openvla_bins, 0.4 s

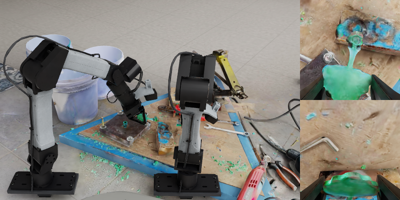R 130 93 1231, -17 78 61, -3 61 -79, 60. L -32 63 1247, 48 68 55, 25 49 -84, 55. Camera 835, 0 -83 -56

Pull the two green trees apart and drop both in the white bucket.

114 115 127 142 111 112 143 98 91 127 122 90 120 132
